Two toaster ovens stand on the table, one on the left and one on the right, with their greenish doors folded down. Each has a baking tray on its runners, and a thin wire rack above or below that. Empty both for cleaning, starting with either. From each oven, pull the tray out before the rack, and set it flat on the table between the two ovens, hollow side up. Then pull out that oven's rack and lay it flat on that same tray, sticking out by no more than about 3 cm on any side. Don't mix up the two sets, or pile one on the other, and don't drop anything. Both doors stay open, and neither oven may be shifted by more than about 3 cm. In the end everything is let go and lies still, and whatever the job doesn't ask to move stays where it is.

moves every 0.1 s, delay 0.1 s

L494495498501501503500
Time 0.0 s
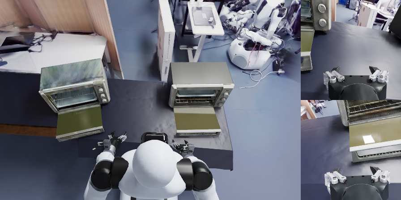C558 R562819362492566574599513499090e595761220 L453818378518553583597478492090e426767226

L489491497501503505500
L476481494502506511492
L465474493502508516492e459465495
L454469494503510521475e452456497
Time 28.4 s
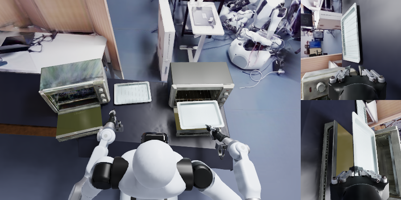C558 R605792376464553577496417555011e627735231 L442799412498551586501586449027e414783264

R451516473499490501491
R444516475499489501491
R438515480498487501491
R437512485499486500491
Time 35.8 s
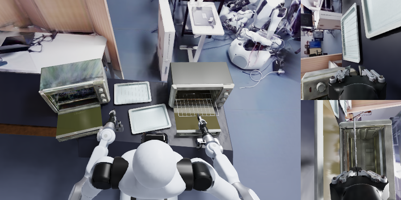C558 R601801400484512598499401512004e630753249 L442799412498551586501586449027e414783264

R502498440
R501499457
R500499471
R500497488
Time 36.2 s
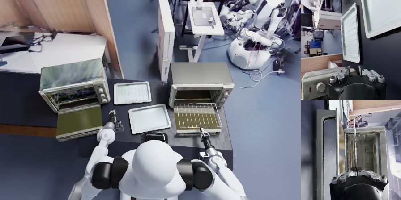C558 R602801382484513598499401513004e628741236 L442799412498551586501586449027e414783264

R499498496
R499497500
R499497500
R499497500
R499497500
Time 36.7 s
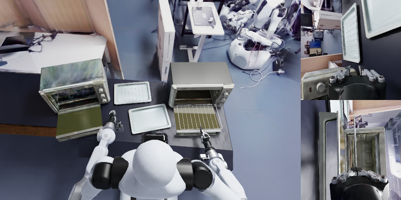C558 R602801381484513598499401513004e628740234 L442799412498551586501586449027e414783264

hold
hold
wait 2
R493500498
R485500495499499500498
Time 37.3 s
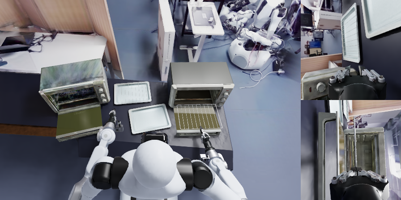C558 R601801381483512598499401512004e627740234 L442799412498551586501586449027e414783264

R467500489
R454499485499498500498
R440497482499496501498
R436496483499495501498
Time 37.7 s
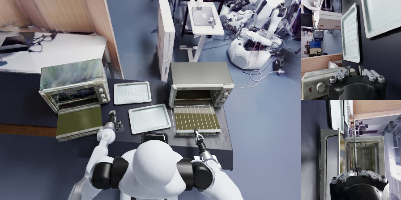C558 R584800376480514597497401513004e626741232 L442799412498551586501586449027e414783264

R432495485499494501498
R432493488499494501498
R433492489499494501498
R432492490500493502498
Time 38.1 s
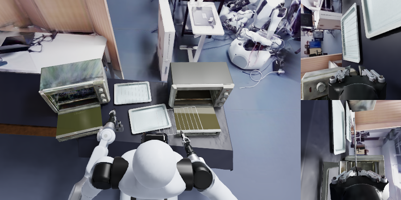C558 R557799370472516595496401515004e623747233 L442799412498551586501586449027e414783264

R432494493500493502498e492529512
R433496494499493501498e488534514
R432499498499492501498
R432502503499493501498
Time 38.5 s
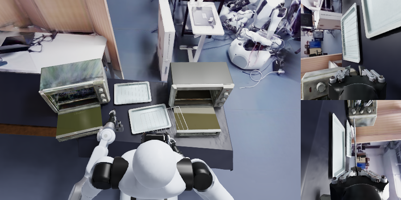C558 R531798368462517591495401516004e617760237 L442799412498551586501586449027e414783264

R441515516499496500498
R448526525
R469535533499502500498
R485539535499505500498
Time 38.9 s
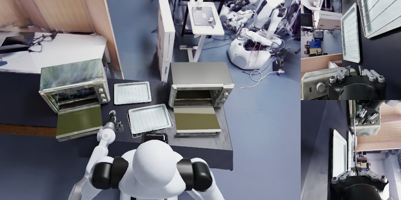C558 R511806377460517590495401516004e603777244 L442799412498551586501586449027e414783264

R499533529499505499498
R502524522499504500498
R504515514500503500498
R503510510500503500498
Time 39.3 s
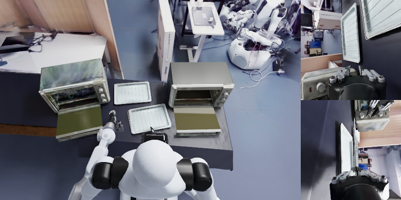C558 R511816386466518592496402517004e595785249 L442799412498551586501586449027e414783264

R502506505
R501501503
R501500502
hold
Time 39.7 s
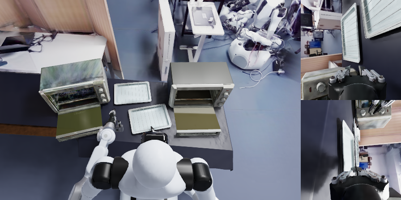C558 R511817387467518593496402518004e593786250 L442799412498551586501586449027e414783264

hold
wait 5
R500504500
R500507500
R499500501497500499525
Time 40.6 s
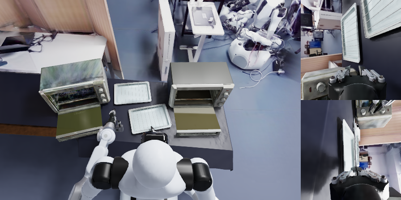C558 R512818387467518593496402518004e593786251 L442799412498551586501586449027e414783264

R498491502493499498525
R498491503486499497520
R499498502479500495506
R500497500480500495500
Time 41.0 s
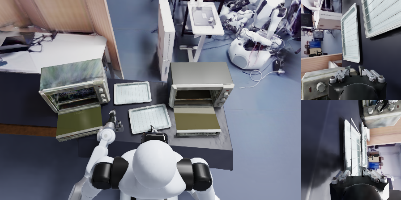C558 R512821387469541586490409540027e593788254 L442799412498551586501586449027e414783264

R499494499483500497500
R501497491490500498500e493504504
R503494487497500500500e498497489
R505497475
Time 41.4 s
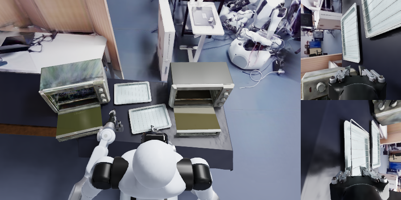C558 R512819385470555578488417554027e592789258 L442799412498551586501586449027e414783264

R507493471
R515483475500496500523
R521476480501492500523e535474483
R529471492503492500517e539473490
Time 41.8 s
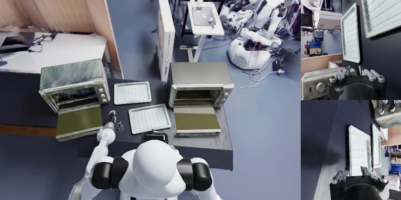C558 R517813375466555576486417553046e600783251 L442799412498551586501586449027e414783264

R529471497503492500505
R523478502502494499500
R516486503501497499500
R507495500
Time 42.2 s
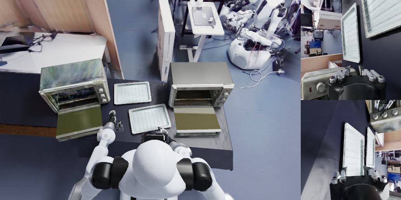C558 R526804375459553575482415550050e611775250 L442799412498551586501586449027e414783264

R502499499
R499501498
R499501498
R499501498
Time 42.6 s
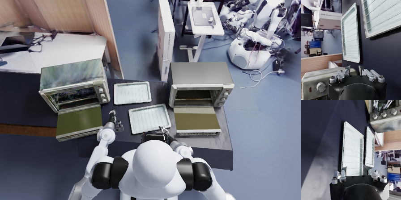C558 R527804375459553575482415550050e612775250 L442799412498551586501586449027e414783264

R499501498
hold
hold
hold
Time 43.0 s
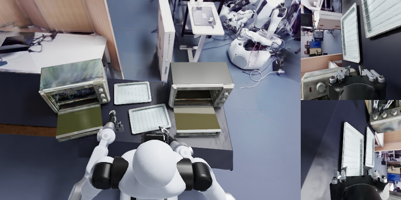C558 R526804375459553575481415550050e612775250 L442799412498551586501586449027e414783264

hold
hold
hold
hold
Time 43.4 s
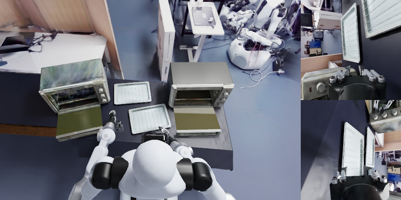C558 R526804375459553574481415550050e612775250 L442799412498551586501586449027e414783264

hold
hold
hold
hold
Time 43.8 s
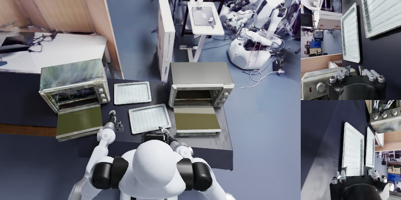C558 R526804375459553574481415550050e612775250 L442799412498551586501586449027e414783264

done
